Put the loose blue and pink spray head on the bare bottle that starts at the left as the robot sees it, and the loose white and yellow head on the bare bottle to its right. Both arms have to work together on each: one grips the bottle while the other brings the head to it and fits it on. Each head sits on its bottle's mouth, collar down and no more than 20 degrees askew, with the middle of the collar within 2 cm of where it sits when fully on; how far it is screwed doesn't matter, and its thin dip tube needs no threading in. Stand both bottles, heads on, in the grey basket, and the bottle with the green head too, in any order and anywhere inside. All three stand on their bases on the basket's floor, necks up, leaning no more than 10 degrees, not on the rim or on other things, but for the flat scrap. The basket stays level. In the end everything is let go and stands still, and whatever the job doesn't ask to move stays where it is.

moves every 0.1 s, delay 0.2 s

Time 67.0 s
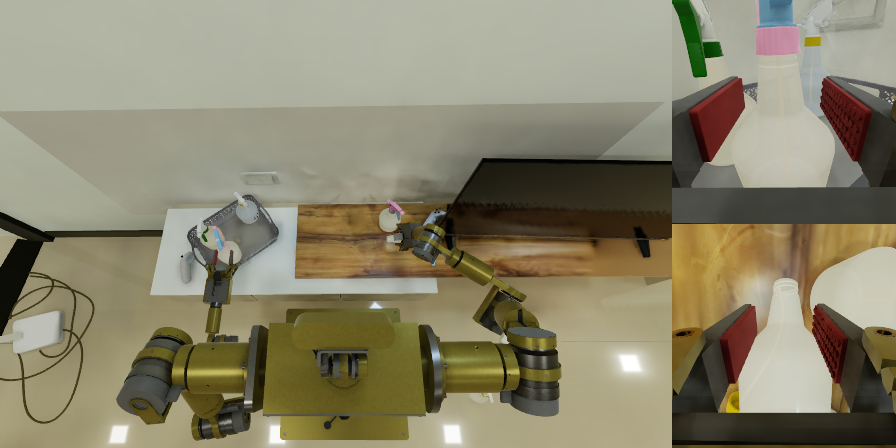C567 R558833375484594530493469595041e628766300 L383827364502504600600505498054e402777218

L500492493
L500492493
L500492493
L500496496
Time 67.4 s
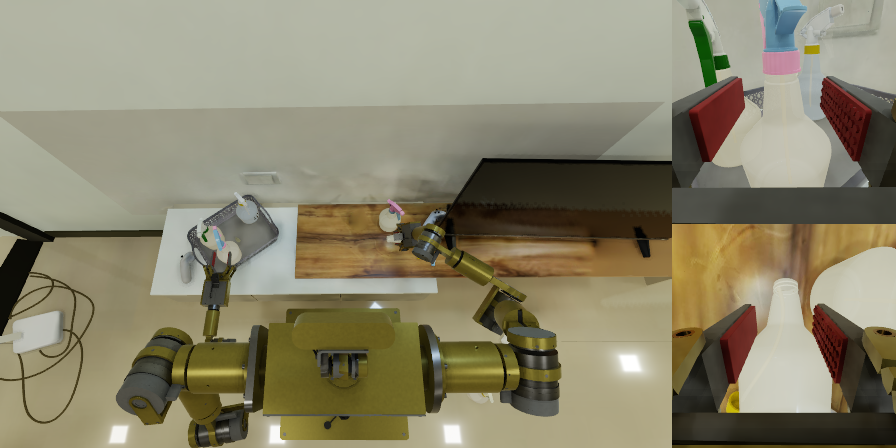C567 R558833375484594530493469595041e628766300 L383822360502504600600505498054e401775213

Le495499498
Le495500499
hold
hold
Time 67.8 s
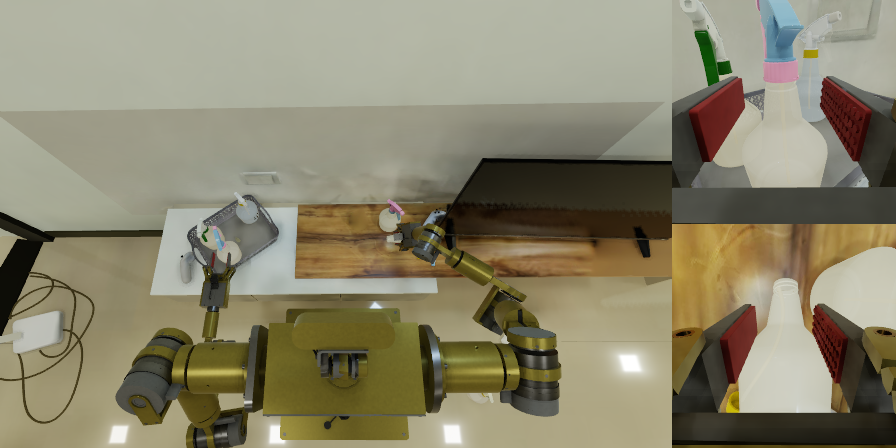C567 R558833375484594530493469595041e628766300 L383821359502504600600505498054e401774211

hold
R500504501503501497506
R500508502506501494506
R498510500506500493505e478519485
R498510501505501493500e473521482
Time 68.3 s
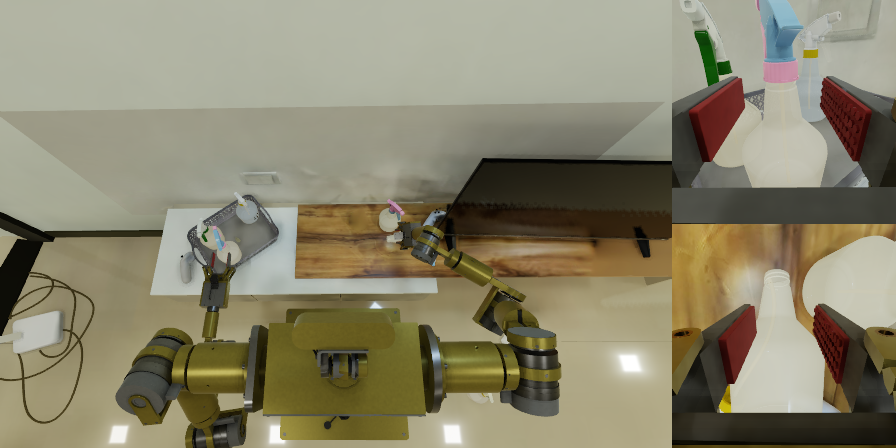C567 R559833377488593534493465593043e627767299 L383821359502504600600505498054e400774211

R496512499504501495500
R497510501505500495500
R499510501503500496500e481513485
R499510502502500497500e479514483
